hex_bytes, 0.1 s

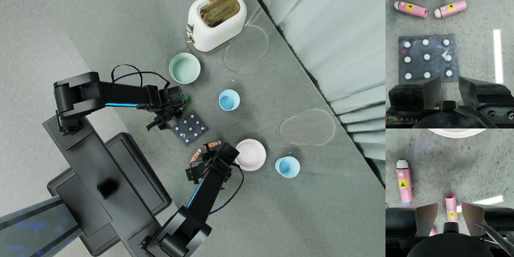R 76 1086 -72, 0 100 -1, 31 -1 -95, 35. L -73 1078 82, 26 89 -38, -82 -1 -57, 26. Camera 1131, 0 100 6, 100 0 0

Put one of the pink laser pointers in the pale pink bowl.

83B70180080080080096E8337ED82C8006B07F9AF4
